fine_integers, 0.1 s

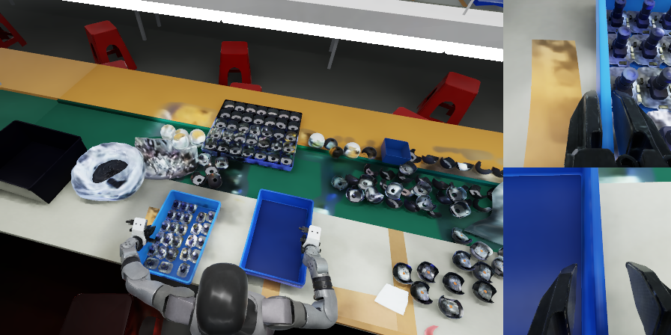R 327 -306 83, 75 -17 -64, -20 -98 2, 37. L 343 378 60, 81 -18 -55, -20 -98 2, 11. Camera -130 -46 1120, 62 0 -79, 5 -100 3
32748,-30630,8307,27454,-2703,12799,3717,34327,37762,6043,26595,-2601,14266,1088

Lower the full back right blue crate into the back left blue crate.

32838,-30350,10079,27577,-2768,12906,3764,34391,37461,5943,26571,-2648,14289,0
